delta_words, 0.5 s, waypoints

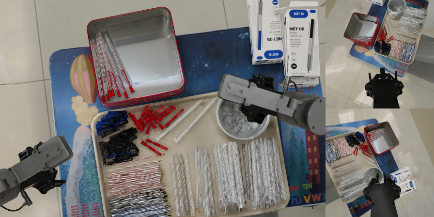R 156 1030 188, -45 84 31, 24 -22 95, 18. L -211 1056 59, 41 85 32, 54 6 -84, 0. Camera 1198, 0 99 15, 100 0 0

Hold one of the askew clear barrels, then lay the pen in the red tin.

R left 46 down 29 near 12 tipnear 3 ccw 30 tipright 14 close 2 L left 22 down 36 near 1 tipnear 7 cw 21 tipleft 7
